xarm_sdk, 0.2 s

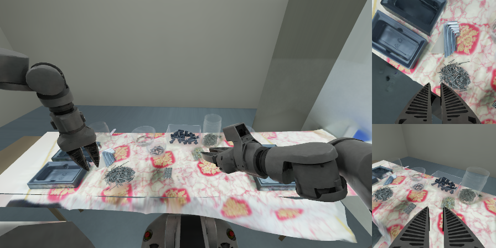R 180 -62 160, 71 40 -57, 50 -87 0, 32. L 169 383 109, 1 0 -100, 55 -83 1, 23. Base. Camera -233 26 557, 84 -1 -54, -1 -100 0
right.set_servo_cartesian([179.8, -61.5, 159.9, 179.6, -55.0, 30.0])
right.set_gripper_position(224)
left.set_servo_cartesian([168.9, 383.0, 109.3, 179.5, -0.4, 33.7])
left.set_gripper_position(166)
base.move(0.0, 0.0, 0.0)

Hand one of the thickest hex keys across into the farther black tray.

right.set_servo_cartesian([179.9, -61.7, 159.9, 179.6, -55.0, 30.1])
right.set_gripper_position(222)
left.set_servo_cartesian([169.0, 383.2, 109.1, 179.6, -0.4, 33.7])
left.set_gripper_position(170)
base.move(10.0, -1.1, 0.2)
